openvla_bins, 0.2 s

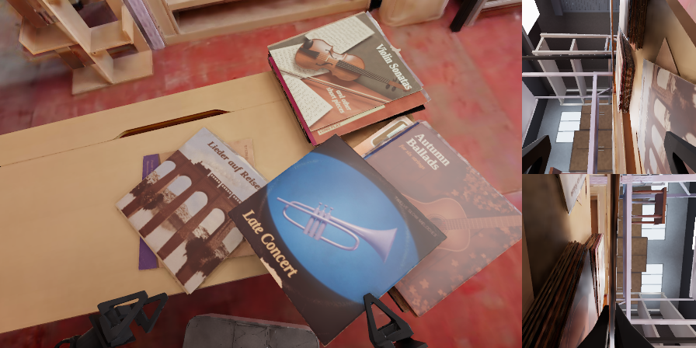R 200 231 547, -41 -81 42, -11 -42 -90, 4. L -212 242 583, 78 -61 17, 9 38 92, 89. Camera 725, -10 -38 -92

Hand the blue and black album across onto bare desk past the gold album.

105 129 129 128 128 126 0 130 124 128 128 128 128 253
